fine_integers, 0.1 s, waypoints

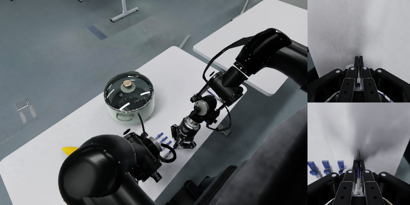R 286 -18 18, 0 37 -93, -100 -2 0, 8. L 285 146 14, 0 0 -100, 100 2 0, 5. Camera 166 219 725, 43 -36 -83, -64 -77 0
28613,-1788,1766,-20322,20006,3852,826,28496,14644,1395,-22000,-22414,-53,484

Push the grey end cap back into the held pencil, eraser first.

28573,-1748,1779,-20318,19998,3871,0,28394,12646,1795,-22082,-22337,53,0
